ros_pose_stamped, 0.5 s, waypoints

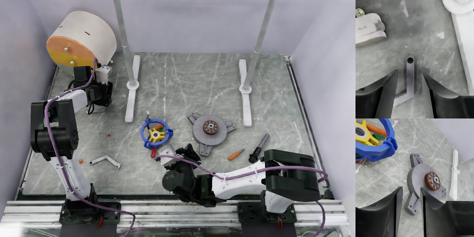R 197 -17 117, 97 16 -18, 24 -72 65, 27. L 459 311 39, 65 -22 -72, -33 -95 0, 38. Camera -175 42 954, 51 -4 -86, -1 -100 4
right_pose: {position: {x: 0.1972, y: -0.0169, z: 0.1165}, orientation: {x: 0.695, y: 0.329, z: 0.615, w: 0.176}}
right_gripper: {position: 0.0272}
left_pose: {position: {x: 0.4592, y: 0.3110, z: 0.0388}, orientation: {x: 0.916, y: -0.154, z: 0.366, w: 0.060}}
left_gripper: {position: 0.0376}

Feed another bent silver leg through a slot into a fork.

right_pose: {position: {x: 0.1972, y: -0.0170, z: 0.1163}, orientation: {x: 0.695, y: 0.330, z: 0.614, w: 0.176}}
right_gripper: {position: 0.0276}
left_pose: {position: {x: 0.4592, y: 0.3103, z: 0.0161}, orientation: {x: 0.916, y: -0.147, z: 0.368, w: 0.064}}
left_gripper: {position: 0.0385}
